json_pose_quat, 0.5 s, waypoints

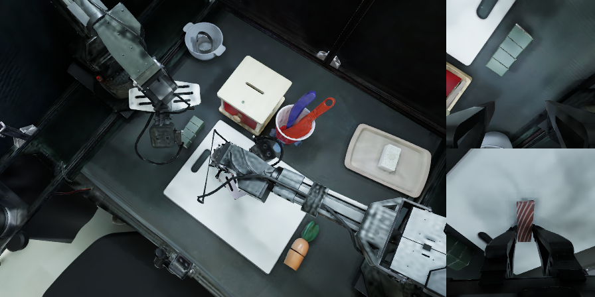R -52 41 33, 0 -2 -100, -51 -86 1, 24. L -2 243 136, 11 10 -99, -65 76 0, 59. Camera -126 -11 703, 18 15 -97, 59 -80 -2
{"right": {"position": [-0.052, 0.041, 0.033], "rotation": [0.008, 0.964, -0.265, 0.004], "gripper": 0.024}, "left": {"position": [-0.002, 0.243, 0.136], "rotation": [0.070, -0.344, 0.936, 0.025], "gripper": 0.059}}

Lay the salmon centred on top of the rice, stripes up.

{"right": {"position": [-0.046, 0.035, 0.058], "rotation": [-0.003, 0.969, -0.246, 0.000], "gripper": 0.000}, "left": {"position": [-0.003, 0.242, 0.134], "rotation": [0.075, -0.330, 0.941, 0.024], "gripper": 0.060}}
